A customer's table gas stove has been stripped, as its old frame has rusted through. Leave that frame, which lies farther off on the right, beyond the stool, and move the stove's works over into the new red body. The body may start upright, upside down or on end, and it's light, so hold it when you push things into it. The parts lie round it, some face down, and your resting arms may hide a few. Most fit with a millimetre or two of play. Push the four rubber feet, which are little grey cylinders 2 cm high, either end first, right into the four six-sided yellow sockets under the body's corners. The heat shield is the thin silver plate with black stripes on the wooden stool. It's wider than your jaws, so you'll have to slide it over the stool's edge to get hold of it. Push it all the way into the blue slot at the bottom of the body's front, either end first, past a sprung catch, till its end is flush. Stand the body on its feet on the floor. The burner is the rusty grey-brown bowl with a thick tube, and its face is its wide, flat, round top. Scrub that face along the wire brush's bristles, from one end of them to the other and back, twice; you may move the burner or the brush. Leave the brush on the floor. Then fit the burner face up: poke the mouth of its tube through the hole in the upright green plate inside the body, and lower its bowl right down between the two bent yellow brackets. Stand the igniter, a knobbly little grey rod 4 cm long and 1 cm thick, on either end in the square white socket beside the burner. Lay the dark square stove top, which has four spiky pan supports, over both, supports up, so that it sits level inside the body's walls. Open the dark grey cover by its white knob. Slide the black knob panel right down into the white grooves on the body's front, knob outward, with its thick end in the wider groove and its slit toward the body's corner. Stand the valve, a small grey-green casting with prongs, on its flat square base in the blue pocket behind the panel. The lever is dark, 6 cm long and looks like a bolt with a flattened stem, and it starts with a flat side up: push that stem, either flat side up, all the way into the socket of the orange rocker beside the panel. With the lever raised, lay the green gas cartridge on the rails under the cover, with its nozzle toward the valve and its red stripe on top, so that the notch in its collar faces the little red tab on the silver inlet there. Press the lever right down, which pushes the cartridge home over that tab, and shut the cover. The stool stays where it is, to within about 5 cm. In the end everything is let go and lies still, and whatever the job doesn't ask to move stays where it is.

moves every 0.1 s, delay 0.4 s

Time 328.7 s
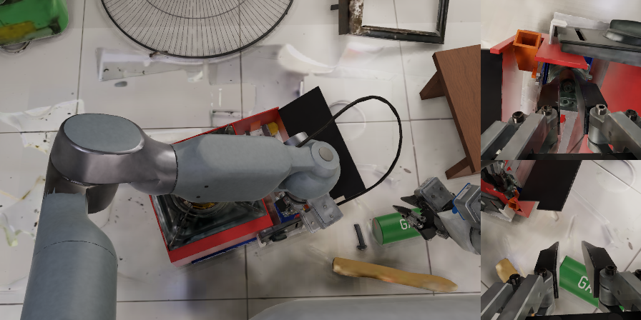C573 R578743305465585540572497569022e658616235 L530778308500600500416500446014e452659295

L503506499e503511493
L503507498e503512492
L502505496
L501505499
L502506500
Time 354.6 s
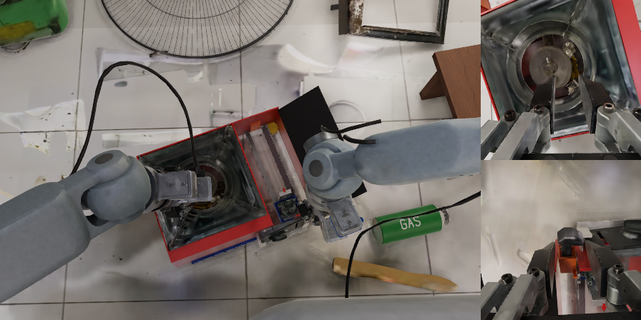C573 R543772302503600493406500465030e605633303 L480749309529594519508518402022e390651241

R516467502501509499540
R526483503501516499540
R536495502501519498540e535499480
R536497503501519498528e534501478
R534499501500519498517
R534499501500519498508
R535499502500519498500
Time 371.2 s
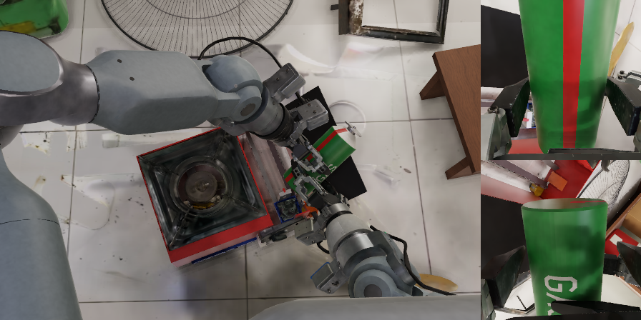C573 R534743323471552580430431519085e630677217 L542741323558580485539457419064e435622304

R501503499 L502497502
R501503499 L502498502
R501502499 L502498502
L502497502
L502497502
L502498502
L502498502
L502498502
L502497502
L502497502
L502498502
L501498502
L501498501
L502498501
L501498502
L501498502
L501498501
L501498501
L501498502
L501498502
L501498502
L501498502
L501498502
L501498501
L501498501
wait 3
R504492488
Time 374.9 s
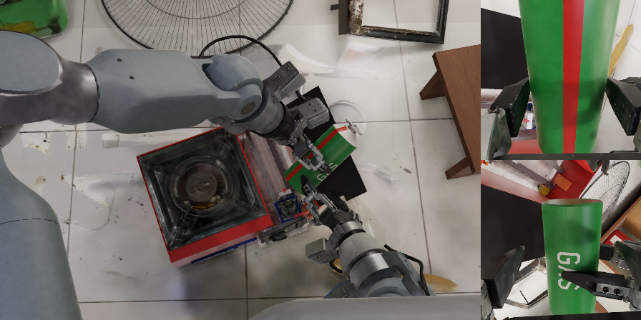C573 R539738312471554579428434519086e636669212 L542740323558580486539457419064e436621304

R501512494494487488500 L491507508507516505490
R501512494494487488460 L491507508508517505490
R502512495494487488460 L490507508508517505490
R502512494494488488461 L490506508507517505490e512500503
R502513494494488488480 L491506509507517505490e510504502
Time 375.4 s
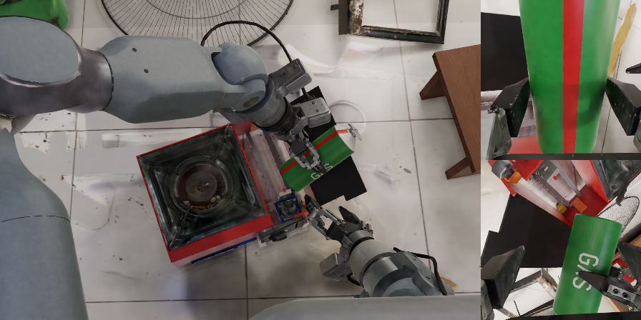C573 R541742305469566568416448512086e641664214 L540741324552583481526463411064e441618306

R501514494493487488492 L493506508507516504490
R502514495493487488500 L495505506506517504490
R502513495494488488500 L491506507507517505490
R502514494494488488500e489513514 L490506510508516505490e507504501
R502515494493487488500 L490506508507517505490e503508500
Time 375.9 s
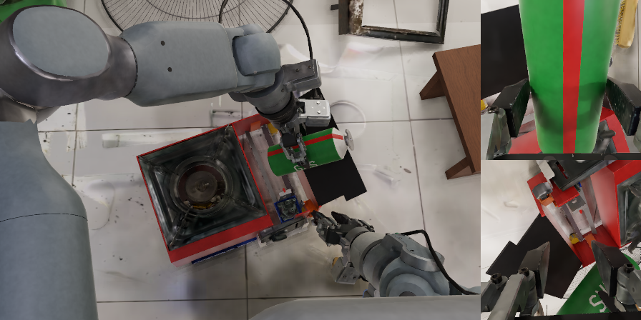C573 R543750300472581551405469497040e641664222 L535744328539590478500477403064e449616308

R503515495493487488500 L494506506506516503490
R502515495493488488500 L494506507507517504490
R502515494493488488500 L492506506507517505490
R500508498497493493500e497498530 L491505508507517505490e504506500
R500502502e505489528 L490506508507517505490e499510500
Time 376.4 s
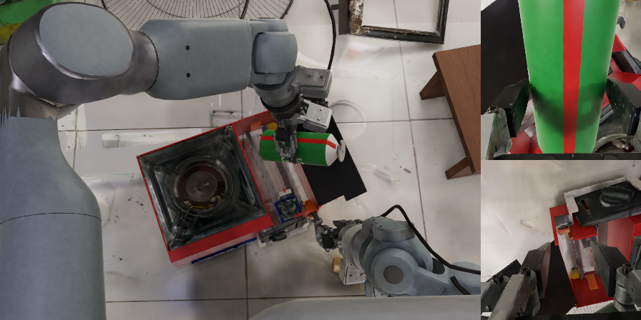C573 R545758296481592534403489477039e637669230 L531746332525595480471488405064e454616309

R502500502 L494506505506515503490
L494506505506517504490
Re503493514 L493506505507518505490
Re504491517 L492506507507517505490e498508500
R500499502 L491506507507517504490e492512499
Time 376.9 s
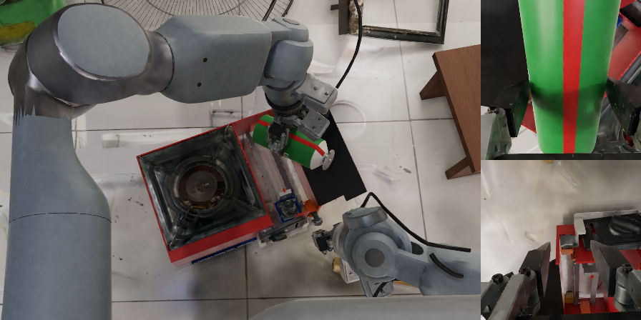C573 R546762294490596526406499465039e634671241 L526749336512598486444495417064e458616310

L494506503506516503490
L494506503506517504490
Re502493513 L493506505507518504490e498506499
Re502492515 L492509506507517504490e494513499
L494513501505515503490
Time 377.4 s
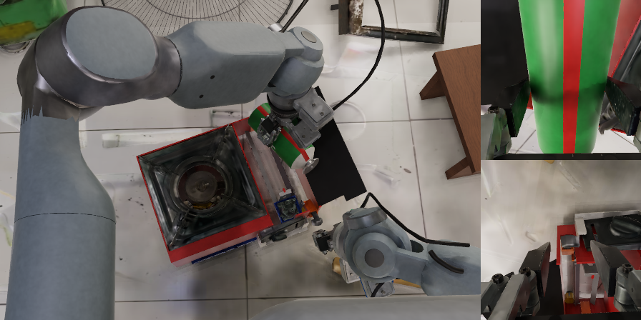C573 R546762294490596526406500465039e635668245 L522751340502600496422499438064e459618310

L498510499503509502490
L500509499501504501490e494517498
Re501495509 L501510499e491523497
Re501494511 L501512497
L500510500
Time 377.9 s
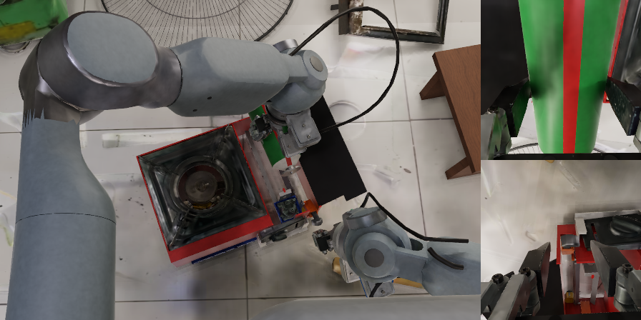C573 R546762294490596526406500465039e636666249 L518755343496600508408499462064e459620309

L500509501
L501509501e494519496
L501509500e493522495
Re500496507 L502507497
Re500496507 L501503499
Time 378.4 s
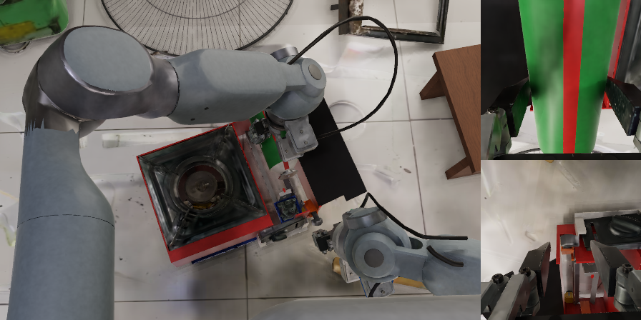C573 R546762294490596526406500465039e636664251 L518759342495600508407498464064e457626309

hold
hold
hold
L498504501
L497506500
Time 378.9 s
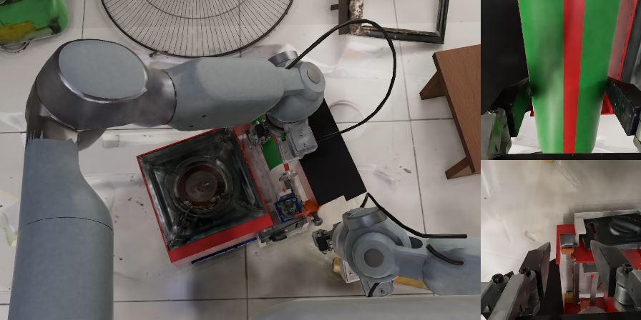C573 R546762294490596526406499465039e636664253 L518761342495600508407498464064e455631307

L497507499
L497507499501499501490e495515496
L498508500e494518494
L500508498
L501507499
L500507500
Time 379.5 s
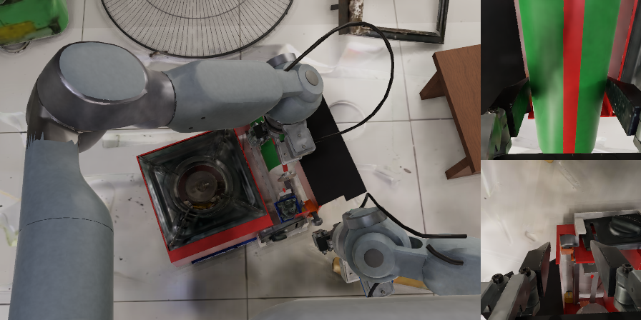C573 R546762294490596526406499465039e636663253 L517763342495599509407498464064e455633307

L501507500e497513496
L502507499e497515495
L501508498
L500507499
L500507500
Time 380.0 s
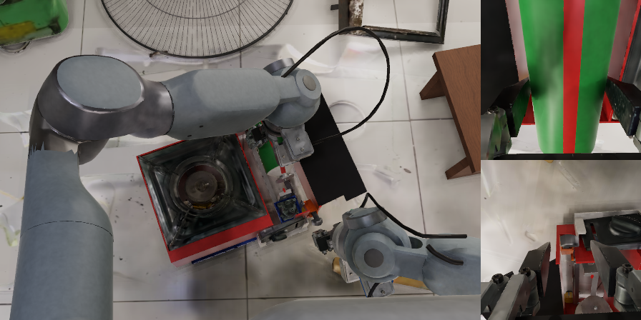C573 R546762294490596526406499465039e636663253 L517766342494599509407498463064e454638305

L502508500
L502508499e499514495
L502508499e498515494
L502508498
L500507500
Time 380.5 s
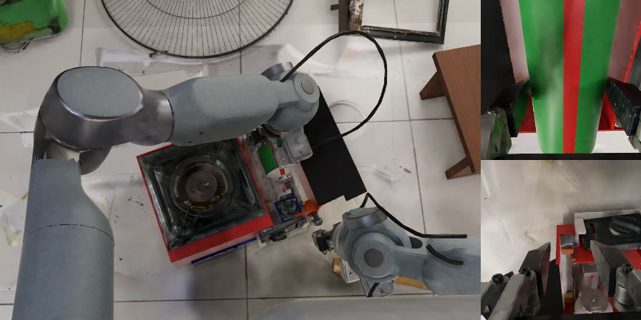C573 R546762294490596526406499465039e636663253 L516769342494599509407498463064e453643304

L501507500
L503507499
L503507499e500512494
L502508499e500514494
L502508497
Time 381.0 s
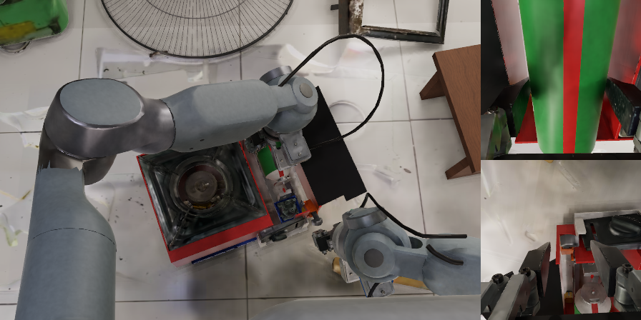C573 R546762294490596526406499465039e636663253 L516773342494599509407498463064e453647302

L500507499
L501507500
L503508500
L502507499e501511495
L502507499e501512494
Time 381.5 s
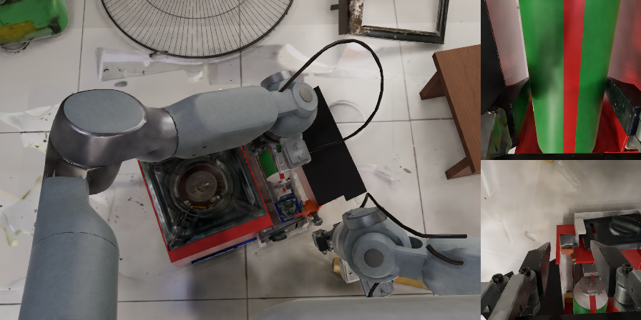C573 R546762294490596526406499465039e636663253 L516776342494599509407498463064e454652300

L502508498
L500507500
L501507499
L502507499
L500507498
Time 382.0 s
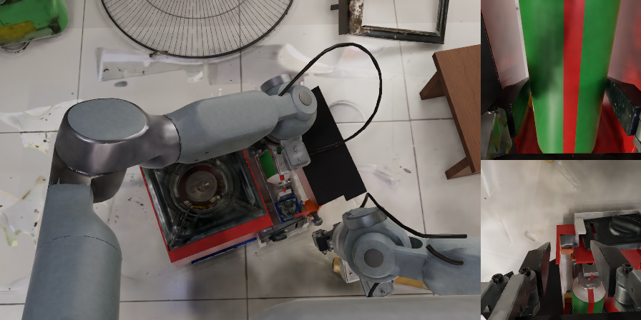C573 R546762294490596526406499465039e636663253 L517779342494599509407498463064e455655298

L501507498e500510494
L501508498e501511493
L501507498
L500504500
hold
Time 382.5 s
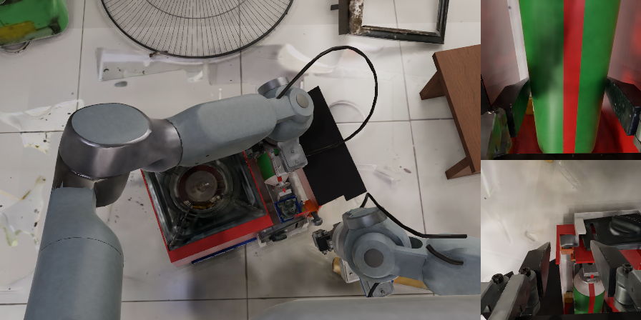C573 R546762294490596526406499465039e636663253 L516782342494599509407498463064e455657297

hold
hold
hold
hold
hold
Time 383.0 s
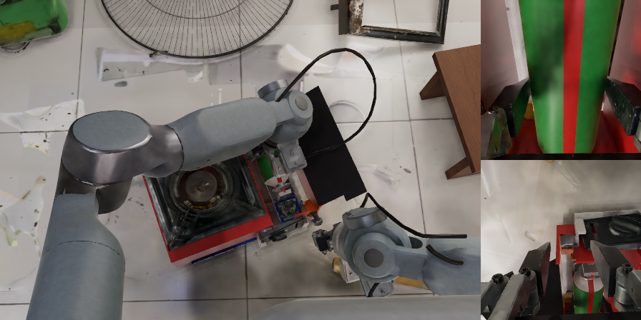C573 R546762294490596526406499465039e636663253 L516784342494599509407498463064e455659296

L500501499499500500514
L500501499499500500506
L500500499500500500505
hold
hold
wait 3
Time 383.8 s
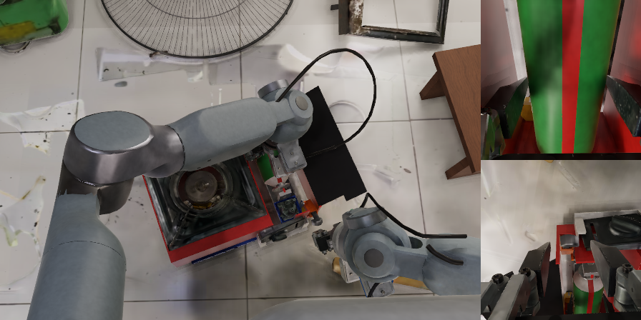C573 R546762294490596526406499465039e636663253 L516785341494599509407498463070e456659296

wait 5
L500490500
L501479500
L503468501
L504463501
L504467501
R498506506e497499510 L503467500e485492501
R496511512499499500500e493501513 L501465498499500499500e483491500
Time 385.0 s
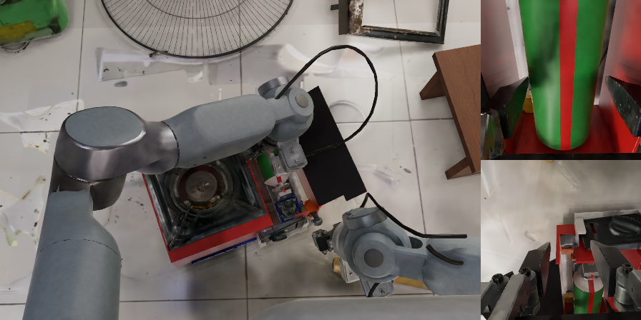C573 R546762294490596526406499465039e636663253 L515779341494599509407497463070e453657297

R496512514 L502466499
R498512511 L491472496498496497500
R498513508 L480476490497493496500
R499513508 L473478489496492497500
R500513505 L476482487496493496500
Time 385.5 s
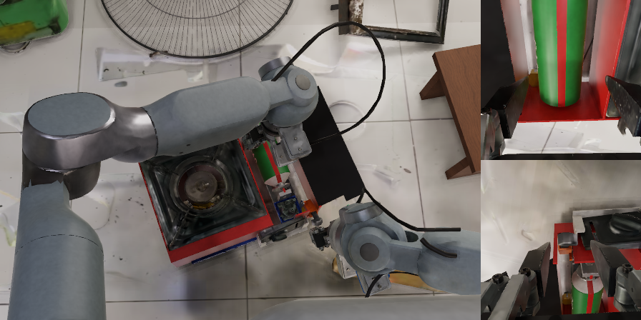C573 R544765297489596525407499464039e635664256 L515763341494599508407497463070e445651298

R500513504e495501508 L474486486496492495500
R500513503e495500508 L469489485495491495500e464486486
R500509503 L482493490497495497500e478487493
R501504502500500500495 L480493491498495497500
R500501501500500500495 L476491486496493496500
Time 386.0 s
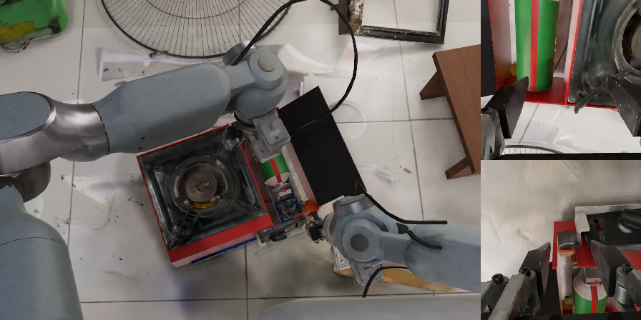C573 R543770300489596525407499464039e632666258 L504752337499600502412500452070e430646295

R500500501500500500490 L466490486495490496500
R501500500500500499490 L482493490497494497500
R501501500500500499490 L482493490497495497500
R500501500500500500490 L478491486496493495500
R500501500500500500490 L467490486495490495500
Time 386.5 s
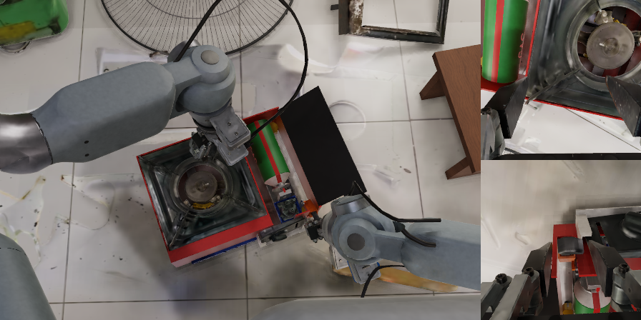C573 R543773301489596525407499464034e631666260 L490748330506600495420502440070e415641288

R500500500500500500490e500496505 L480494490497494497500e482489486
R501500500500500500490e500496506 L481494490497495497500e484489486
R501500500500499500495 L476491487496493496500
R501500500500500500495 L467491488496491497500
R500500500500500500495 L481493492497494497500
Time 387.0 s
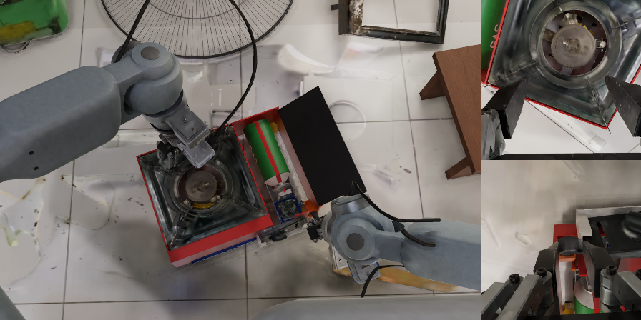C573 R543773301489596525407499464022e631666260 L477744325513599489429502430070e403637278

R500500500500500500505 L486494492497496497500
L485495492497496497500
L483496492498495498500
L487497493498496499500
L492497495498497499500
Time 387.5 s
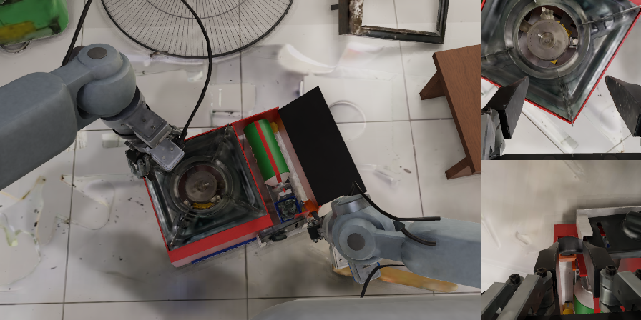C573 R543773301489596525407499464022e631665261 L466740319520597485437501422070e395633269

L494497497
L493497497499498499500
L493497497
L493498497499498499500
L495498496
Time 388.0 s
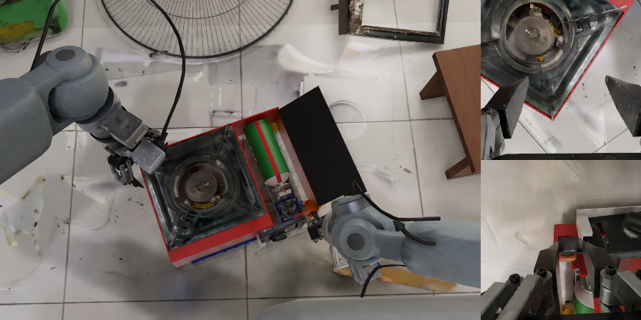C573 R543773301489596525407499464022e631665261 L460739316524596484443500418070e391631263

L496499497499499499500
hold
hold
hold
hold
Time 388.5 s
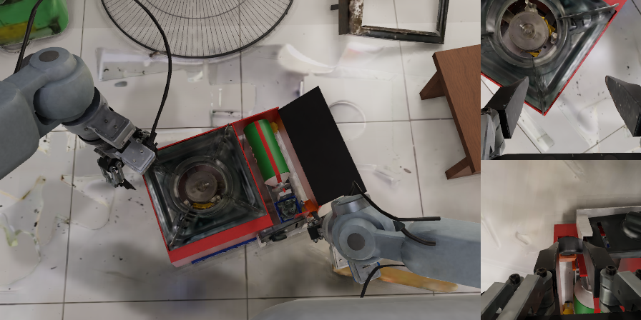C573 R543773301489596525407499464022e631665261 L456737315526595483445500416070e389630260

R501507498503500501500
R501513496506500502500
R502512495504500501500
R503511497503501501500
R503511498504501501500
R504512498504500501500
R503508500
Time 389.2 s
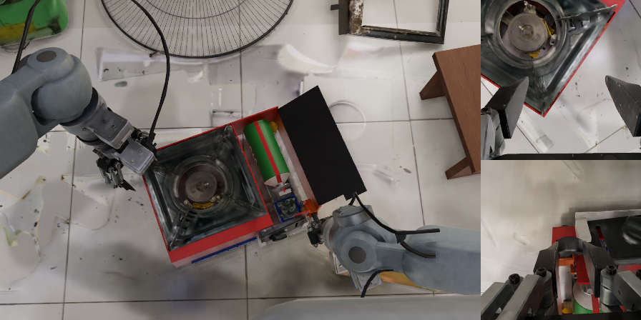C573 R543775300487595529407499463023e632666259 L456737315526595483445500416070e389630260

R503507500
R503508501
R503510501
R503510501
R503508501
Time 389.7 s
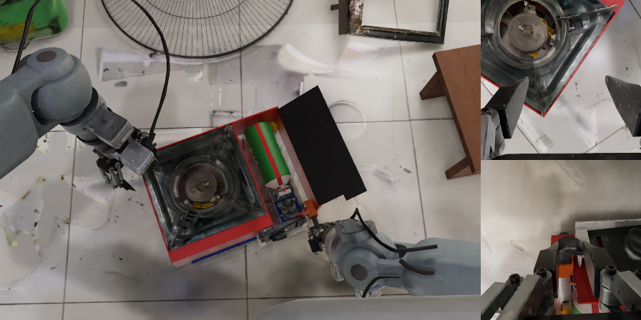C573 R543779299485593534407499463022e632667257 L456737315526595483445500416070e389630260

R503505501
R503504501
R503503501
R503503501
R503503501
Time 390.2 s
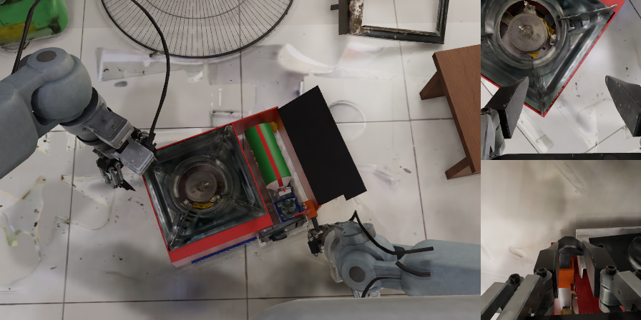C573 R543782298485593534407499463022e631668257 L456737315526595483445500416070e389630260

R503503501
R503503501
R503503501
R502502501500501500514
R501501501500500500512
R500501500500500500509
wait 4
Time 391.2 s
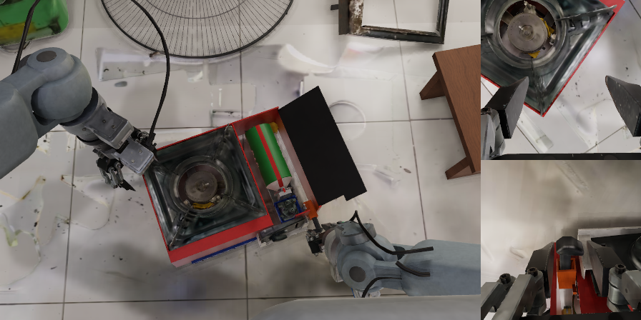C573 R544783298485593534407499463032e632667257 L456737315526595483445500416070e389630260

hold
R503482494
R506464488
R506451498497497502473
R504447512494494504473
R510449535494494506481
R513456540492494507500
R518470543494497505500
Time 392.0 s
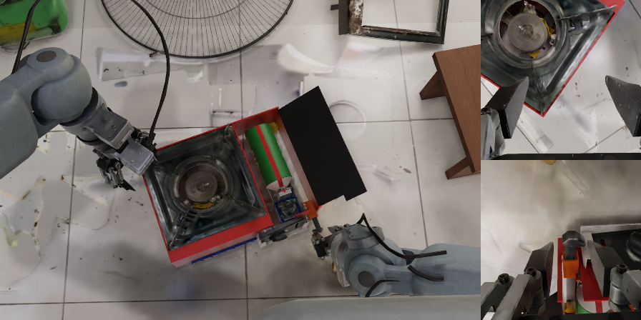C573 R546775295486594532407499463029e635663256 L456737315526595483445500416070e389630260

R519481542495499504500
R519489536494500504500
R515492527497501502500
R515495527498502502500e501483513
R513496527496503505500e500481515
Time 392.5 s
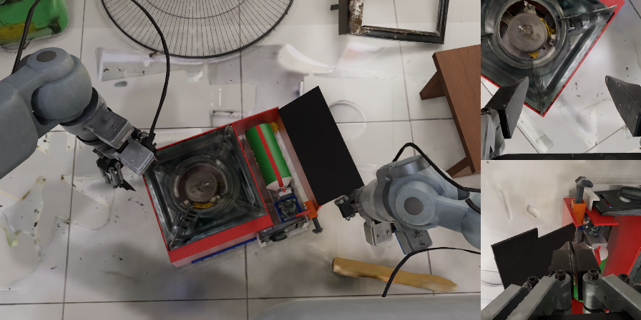C573 R551755308474595517412483456003e644647259 L456737315526595483445500416070e389630260

R521495537497504504500
R517498524498503502500
R513503519499503502500
R508505516499502503500e497491512
R509506518500503502500e496488514
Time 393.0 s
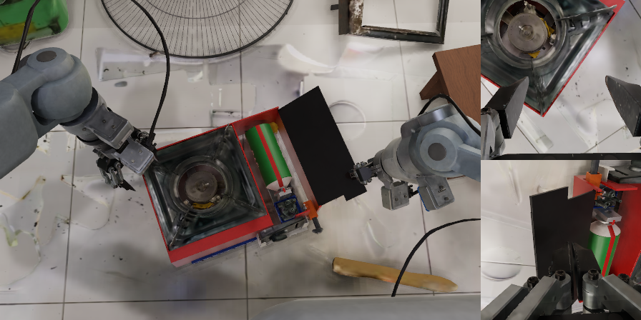C573 R557752322466594510413473459003e645640264 L456737315526595483445500416070e389630260

R509506514
R507505510499501501500
R505503509499501502500
R506503509e497491509
R505503507500502501500e497489511
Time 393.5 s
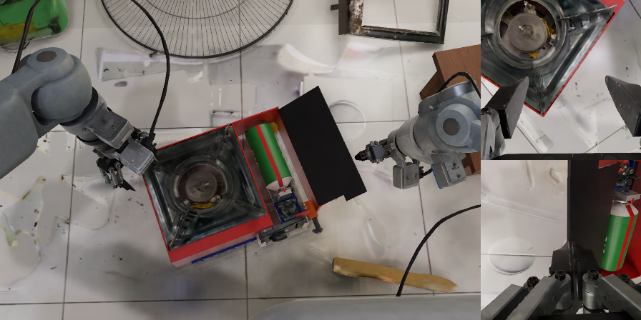C573 R562754331463592510412469463003e644637268 L456737315526595483445500416070e389630260

R505503507
R505503506
R502501505
R502500503
Re499493505
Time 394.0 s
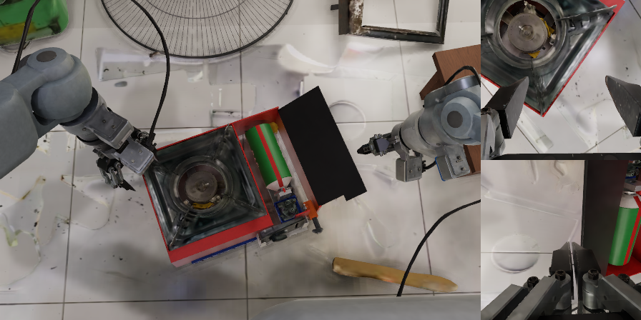C573 R564755334460591510413466466003e642634271 L456737315526595483445500416070e389630260

Re499493505
hold
R490506496499501501500
R480513493
R473503487
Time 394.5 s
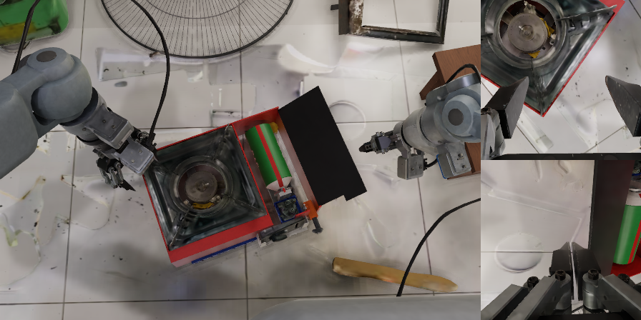C573 R565756336460591510412466466003e642634273 L456737315526595483445500416070e389630260

R472489486
R465480485e497491508
R460479484e495491511
R463483484
R464486484
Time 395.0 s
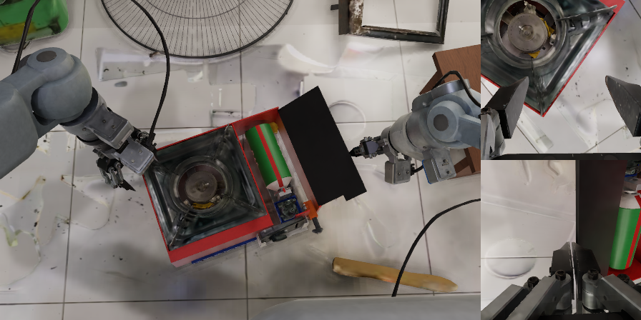C573 R559758334461592511411466468003e640635275 L456737315526595483445500416070e389630260

R461491483
R461496485
R462504484
R464510484
R468517484
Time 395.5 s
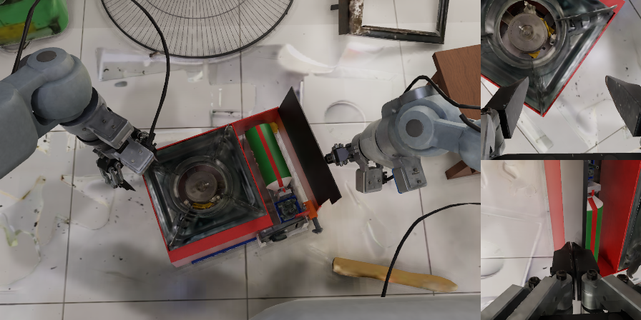C573 R542751327461591510412466468002e637634279 L456737315526595483445500416070e389630260

R471521485
R478525488
R484525491500499499500
R491521494
R496518495500500498500
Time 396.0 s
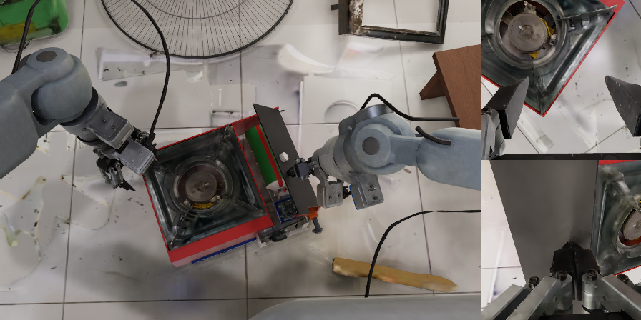C573 R525754321460591510412465467002e629640285 L456737315526595483445500416070e389630260

R498517497501500497500
R499514497501500497500
R500511497500500497500
R501510498
R501510498500500498500
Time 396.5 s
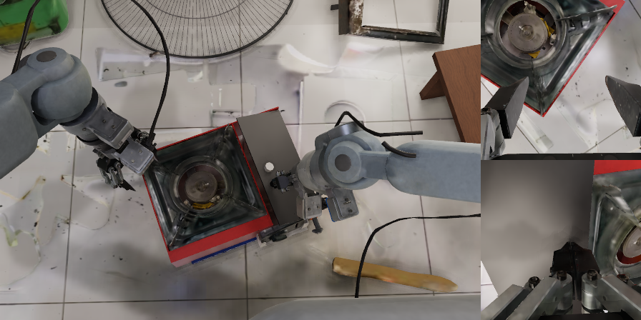C573 R518764318461591511412466466002e621647288 L456737315526595483445500416070e389630260

R502510498501500497500
R501509498501500497500
R501509497
R501508498500500498500
R501505498
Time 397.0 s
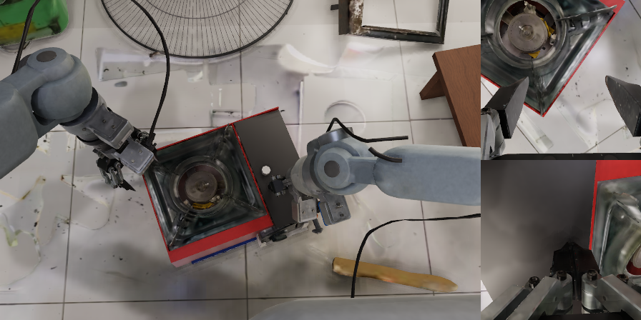C573 R517769318464593512411470466002e618650289 L456737315526595483445500416070e389630260

R501502498
R502501498
R501501498
R501501498
R501501498
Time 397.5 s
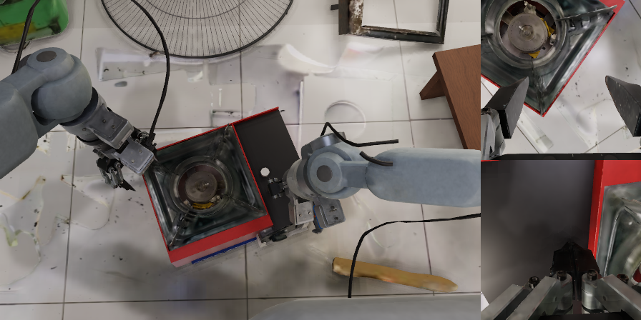C573 R517771318467594513410473465002e616651290 L456737315526595483445500416070e389630260

R501501498
R501501498
R501501498
R501501499
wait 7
R501482499500500500540
R501463499500500500540
R496446504501500501538
R492440506502500502519
R493462505502499502508
R494484503e503499498
R497496502e501504498
